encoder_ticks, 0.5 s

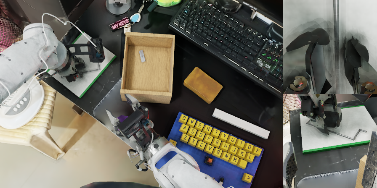R joints -66 -67 24 -85 -63 7 -14, 393 107 147, 64 77 -4, 77 -64 0, 60. L joints 20 -60 7 -45 37 -41 -30, 502 263 18, 9 -21 -97, -93 -37 0, 13. Camera 186 4 1079, 25 4 -97, 17 -98 0
1299,1287,2316,1085,1329,2133,1886,60,2274,1360,2126,1534,2464,1580,1701,13

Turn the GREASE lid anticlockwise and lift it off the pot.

1299,1287,2316,1085,1329,2133,1886,60,2219,1403,2103,1409,2382,1608,1573,20
